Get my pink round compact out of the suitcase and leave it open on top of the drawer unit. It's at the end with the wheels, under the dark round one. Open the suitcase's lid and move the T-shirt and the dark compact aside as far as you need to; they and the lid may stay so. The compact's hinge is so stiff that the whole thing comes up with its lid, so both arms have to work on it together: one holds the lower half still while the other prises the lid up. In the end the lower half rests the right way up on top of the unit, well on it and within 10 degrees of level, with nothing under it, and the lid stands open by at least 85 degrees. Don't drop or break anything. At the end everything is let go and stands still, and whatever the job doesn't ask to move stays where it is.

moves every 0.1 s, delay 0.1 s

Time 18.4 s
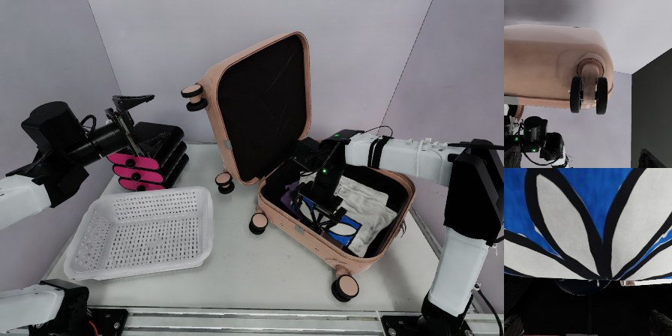C541 R545642357490599495574504433091 L449570377574489566479402507088

R503496498 L501500497
R502496498 L501500497
R502497498 L501500497
R501497499 L501500497
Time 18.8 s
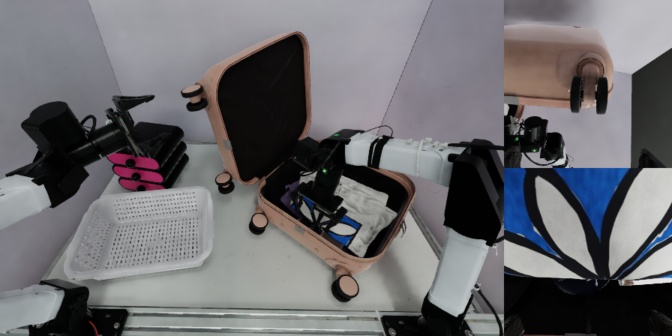C541 R545641357491599495574503433091 L449570377574489566479402507088

R501497499 L501500497
R501501498 L501500497
R502506497499500499500 L501500497
R502517495
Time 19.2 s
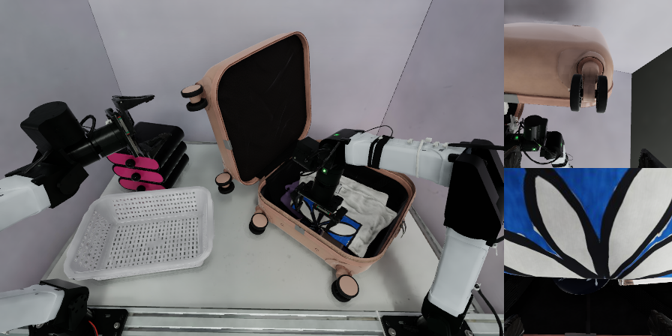C541 R545641357491599495574503433091 L449569377575489566479402507088

R503528492498500498500
R504534491497500497500
R503534493497500497500 L501502500
R505525502
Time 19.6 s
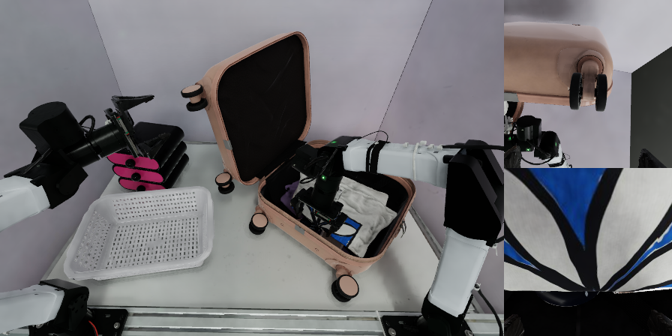C541 R546646355493600493574500433091 L449569377575489566479403507088

R508521507
R515518512
R521515516
R525514520
